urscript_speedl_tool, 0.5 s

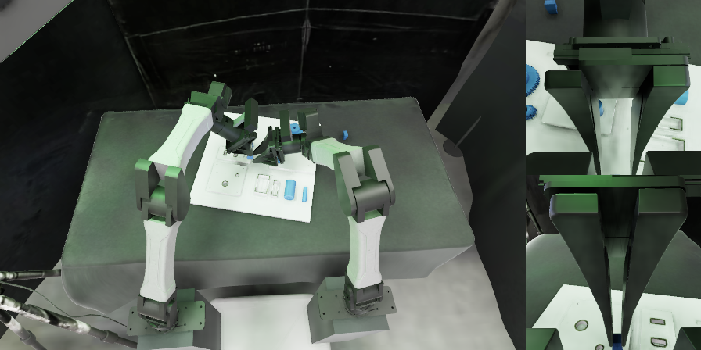R -36 804 545, -98 18 -1, -1 1 100, 28. L -58 781 546, 70 71 0, 0 -1 -100, 6. Camera 889, -2 86 51, 100 2 0

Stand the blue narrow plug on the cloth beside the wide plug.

speedl(in_tool([0.001, 0.000, 0.004, 0.00, 0.00, 0.00]), a=5) # right
rq_move(159) # right
speedl(in_tool([0.000, 0.000, 0.000, 0.00, 0.00, 0.00]), a=5) # left
rq_move(255) # left
